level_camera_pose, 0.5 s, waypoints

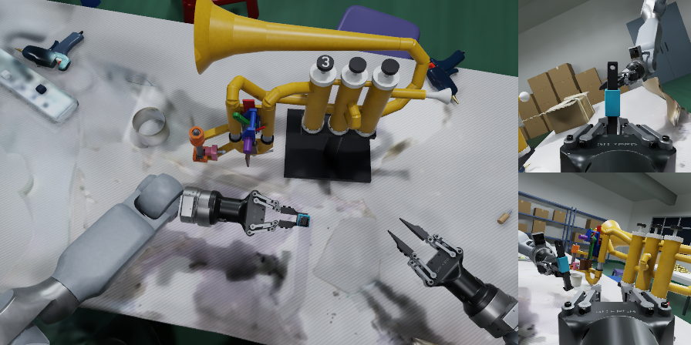R 265 817 258, -69 1 72, 70 -21 68, 30. L 90 852 288, 99 -1 -14, -13 38 -92, 15. Camera 1046, 0 91 42, 100 0 0
R566704315431501572570479568030 L522713322599499486487538408015

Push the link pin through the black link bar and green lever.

R593720318476508597597505524031 L522713322599499486487538408000
